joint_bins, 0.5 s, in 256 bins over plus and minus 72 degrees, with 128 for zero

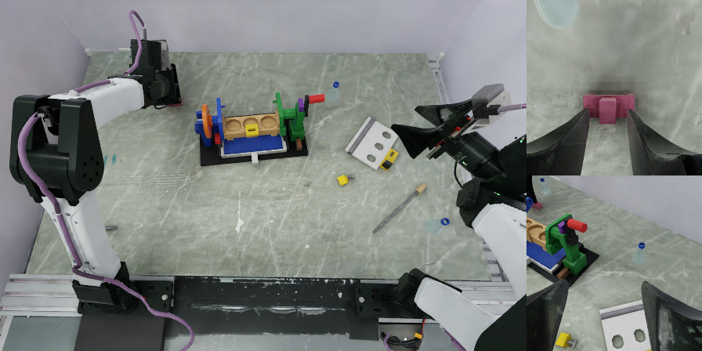R joints -24 70 29 39 -63 -1, 338 -292 232, 78 63 0, 63 -78 0, 68. L joints -5 125 85 -7 -9 -8, 539 279 38, 69 9 -72, 12 -99 -1, 35. Camera 1 -1 720, 39 1 -92, 1 -100 0

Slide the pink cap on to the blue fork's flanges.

128 128 128 128 128 128 196 128 128 128 128 127 127 0
